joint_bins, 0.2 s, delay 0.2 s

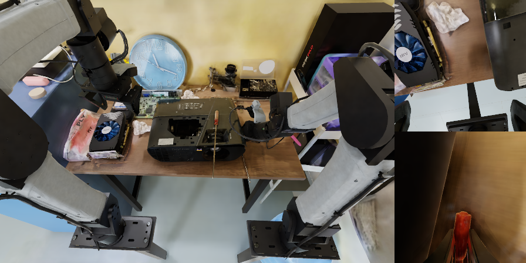R joints -1 99 38 -1 -35 -1, 331 -137 18, 38 57 -73, 27 -82 -51, 15. L joints 0 89 88 -86 0 12, 274 232 209, 5 0 -100, -20 -98 -1, 98. Camera -80 -6 548, 63 4 -78, 4 -100 -2

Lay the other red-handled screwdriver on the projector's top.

125 106 142 88 133 124 0 128 128 128 128 128 128 255
